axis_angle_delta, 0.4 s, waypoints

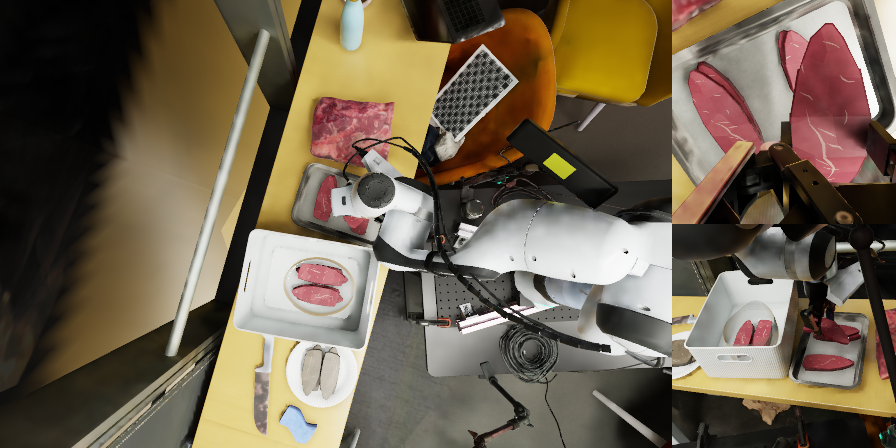R 530 -222 163, 0 1 -100, -75 67 0, 56. Camera 603 -141 1175, 0 -3 -100, -100 2 0

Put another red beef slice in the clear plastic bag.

position: 2.3 4.8 6.8; rotation: -0.02 0.02 -1.00 24.8; gripper: 3.5
